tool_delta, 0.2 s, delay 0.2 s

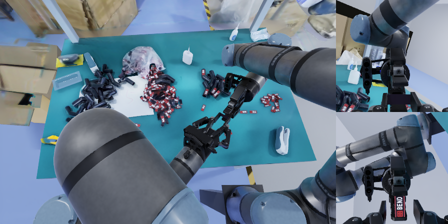R 203 557 224, -66 -10 -75, 15 95 -26, 41. L 190 555 210, 66 11 74, 73 -29 -61, 34. Camera 761, 0 92 39, 100 0 0

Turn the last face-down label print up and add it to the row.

R500500503500500500459 L500500500500500500466
